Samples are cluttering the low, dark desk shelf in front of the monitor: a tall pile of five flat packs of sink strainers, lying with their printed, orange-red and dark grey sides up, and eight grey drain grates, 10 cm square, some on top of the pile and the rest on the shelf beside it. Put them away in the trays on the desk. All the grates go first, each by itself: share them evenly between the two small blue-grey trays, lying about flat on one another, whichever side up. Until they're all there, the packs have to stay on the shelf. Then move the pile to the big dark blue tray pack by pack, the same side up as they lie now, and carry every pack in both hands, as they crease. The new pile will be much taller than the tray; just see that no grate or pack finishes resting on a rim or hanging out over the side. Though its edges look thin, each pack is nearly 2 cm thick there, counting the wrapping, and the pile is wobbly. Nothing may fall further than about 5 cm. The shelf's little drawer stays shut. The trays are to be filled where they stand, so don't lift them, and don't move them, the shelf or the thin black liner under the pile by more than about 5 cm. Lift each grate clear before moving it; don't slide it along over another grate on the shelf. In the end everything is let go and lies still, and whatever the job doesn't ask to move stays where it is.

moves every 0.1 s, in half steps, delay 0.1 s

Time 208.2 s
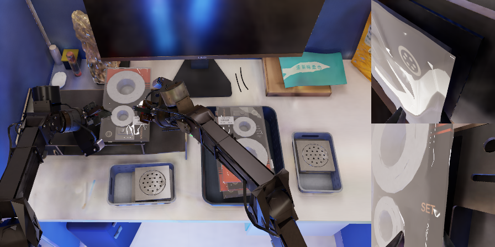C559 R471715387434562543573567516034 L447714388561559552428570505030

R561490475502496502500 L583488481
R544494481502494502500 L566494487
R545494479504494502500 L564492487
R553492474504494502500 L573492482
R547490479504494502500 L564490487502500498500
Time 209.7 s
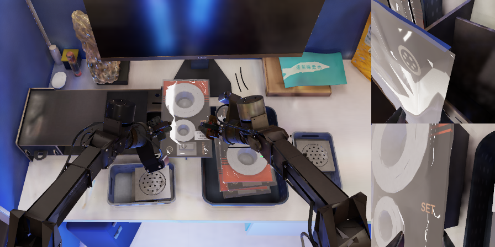C559 R514714374434561544573566517034 L490712375561560551428569505030

R552494470500492504500 L566492483
R545494473500492502500 L560492489
R547494473500492502500 L562494489
R556496470500492504500 L570494486
R548500471498492504500 L562496489
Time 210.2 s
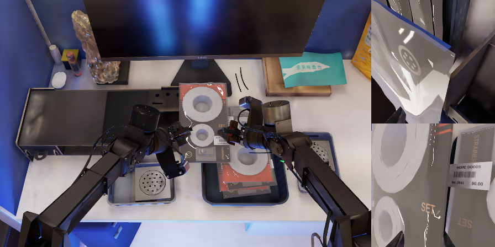C559 R528713370434561544573566518034 L504711371561560552428569504030

R548498471498492502500 L562496489
R556498470498494502500 L570496486
R548500469498494504500 L562498487
R544502471498494504500 L556498488
R541500473498494504500 L555498490
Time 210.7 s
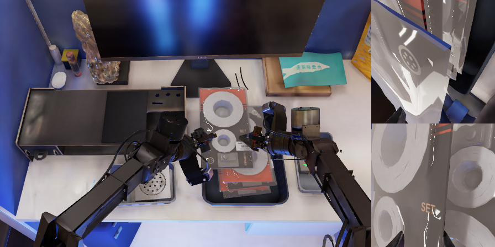C559 R541713366434561544573566518034 L517711367560560552428569504030

R539500472498494504500 L553498490502498498500
R529500475496494504500 L543498493
R514500480496494504500 L527500497
R510500481496494504500 L524500499
R512498483498494504500 L524498501
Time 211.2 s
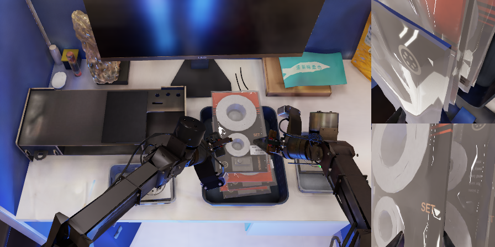C559 R549713363434561543573566518034 L525711364560561552428569503030

R512498481498494504500 L526496501
R510498481498494504500 L524496501
R510498483498494504500 L522496501
R508500481495494506500 L522498501
R508500481495496506500 L522498503
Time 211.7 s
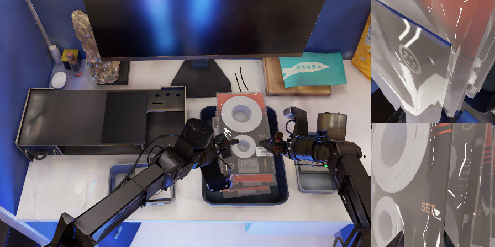C559 R552713362434561543573566519034 L528711363560561552428569503030

R504498482495496506500 L518498504
R500498486495496506500 L511496505
R496500485495496506500 L509498505
R494500485495496506500 L507498507
R493500487495496506500 L507498507
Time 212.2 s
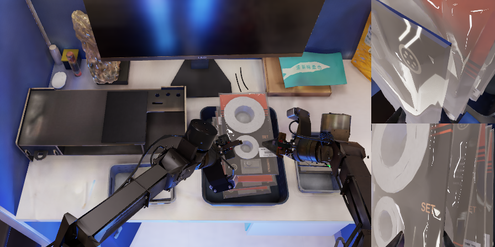C559 R554713362434561543573565520034 L529711362560561552428569503030

R495500487495496506500 L507498507
R496500485495496506500 L507498507
R494500485495496506500 L509498507
R493500487495496506500 L507498507
R493500487495496506500 L507498507
R494500485495496506500 L509498507
R495500487495496506500 L509498507
R495500487495496506500 L507498507
R494498485495496506500 L507498507
R497514488495496506500 L504512498
R501528490495498506500 L501528490504502498500
R499530492495498506500 L501530492
R500524496 L504522496
R502510498 L504508500
R502504498 L504502500
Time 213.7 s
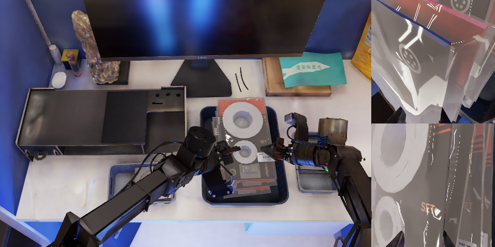C559 R553718361433561541572566520034 L529716361560560553428569503030

R502502496498502504514 L506502501504502498514
R502502496498502504508 L506502499504502498508
R505504494496502504500
R511514489490504501500 L490502513
R509512489490504501500 L490500513
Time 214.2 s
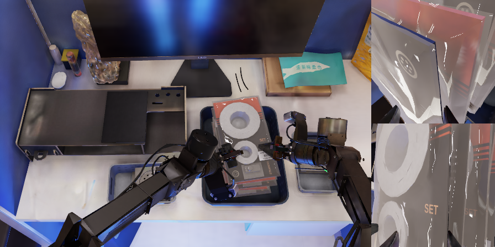C559 R553716362431559542571567523042 L531716359563559551429570507039

R507510493492504501500 L490500515
R505508494494502499500 L488502513
R502504496496502500507 L493500511500496502507
R498500498498502500507 L495498507500496502507
R508500501 L489502505
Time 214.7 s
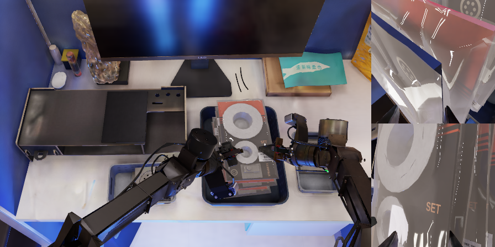C559 R552717360430559540570569520048 L532715360563557552430571507045

R520502502 L479506504498496504500
R528500503501504494500 L471502503498496504500
R536498506501504492500 L464500502499496506500
R542478499503504490500 L458478495499494506500
R543458491503504492500 L457456487500496504500
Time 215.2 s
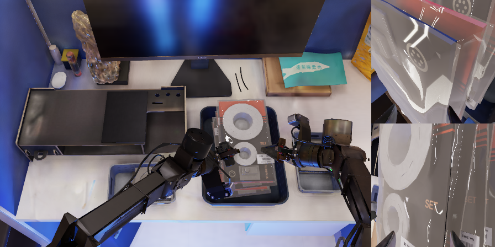C559 R555715359429559539569570519048 L528715359563559551429570507045

R544438471503502492500 L457434469
R545432457503502492500 L455430455
R538444448503502494500 L460446447500494504500
R532458447501502494500 L464460449500494504500
R522480470501502492500 L473484473497494506500
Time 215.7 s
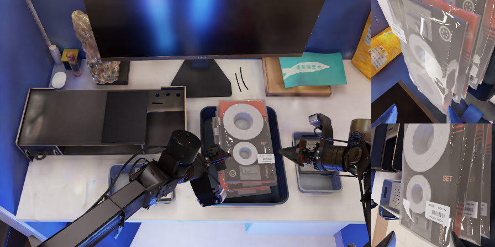C559 R562701349429558540569570519048 L521699348564557551430571509045

R515494492503502492500 L480496496497492506500
R514502504503502492500 L485504506498492504500
R514502504503502492500 L487502509500492504500
R512502503503502492500 L487500509500494504500
R511502505503502492500 L487500509500494504500
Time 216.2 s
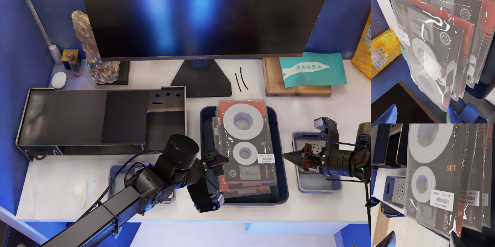C559 R563700347429559540569570519048 L520699346563559551429570507045

R511502505503502492500 L491500507
R509502505501502494500 L494502503
R506502503 L496500502
R504502500
hold
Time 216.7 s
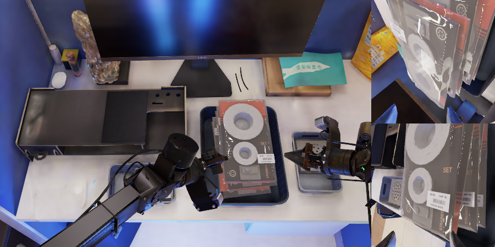C559 R564700347431560541571568520048 L519699347561559552428569506045

hold
hold
hold
hold
hold
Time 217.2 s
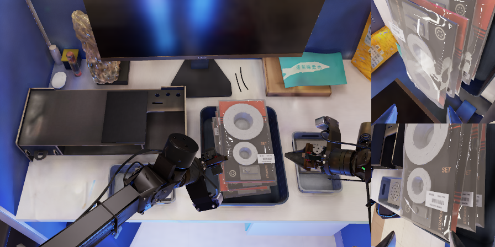C559 R564700347432560541571568519048 L519699347561560552428569506045

hold
hold
hold
hold
hold
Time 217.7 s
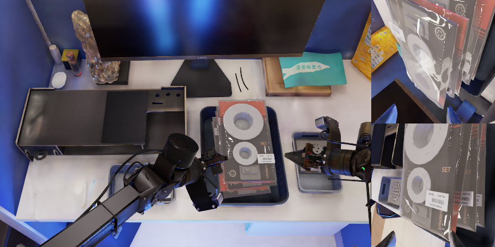C559 R564700347431560541571568519048 L519699347561560552428569506045

hold
hold
hold
hold
hold
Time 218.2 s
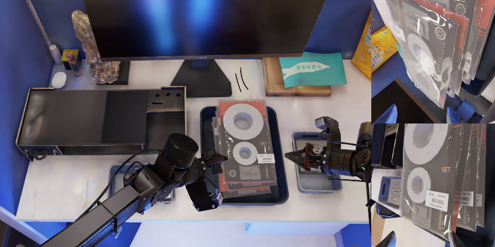C559 R564700347431560541571568519048 L519699347561560552428569506045

done
